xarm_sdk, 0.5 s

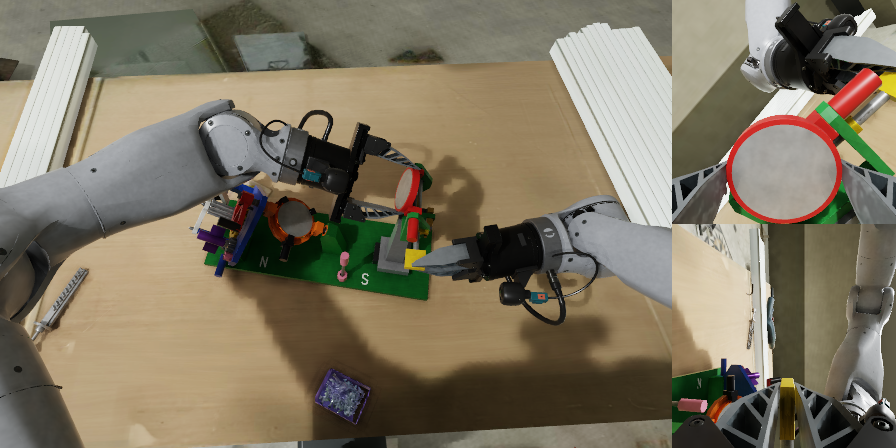R 301 -113 230, -6 99 -10, 3 10 99, 8. L 411 -102 255, -18 -95 -26, -65 31 -69, 65. Camera 101 15 757, 46 -2 -89, -5 -100 0
right.set_servo_cartesian([300.9, -112.8, 229.8, 95.8, -2.0, -176.6])
right.set_gripper_position(80)
left.set_servo_cartesian([410.7, -101.9, 255.4, -110.4, -42.6, -176.7])
left.set_gripper_position(674)

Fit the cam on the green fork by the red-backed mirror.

right.set_servo_cartesian([301.6, -112.6, 229.8, 90.9, -0.5, -176.6])
right.set_gripper_position(0)
left.set_servo_cartesian([411.2, -101.9, 255.6, -110.4, -42.6, -176.6])
left.set_gripper_position(253)
